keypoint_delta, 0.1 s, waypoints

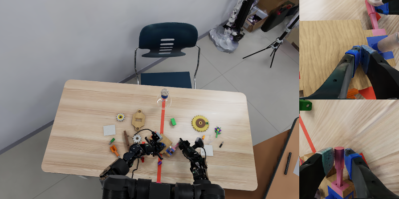R 192 1228 324, -30 68 66, 49 71 -50, 12. L 97 1213 299, 78 57 27, 52 -34 -79, 0. Camera 1249, 1 90 44, 100 -1 0

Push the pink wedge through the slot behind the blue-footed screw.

R494502494502503497497497501 L490511493490516494489516494
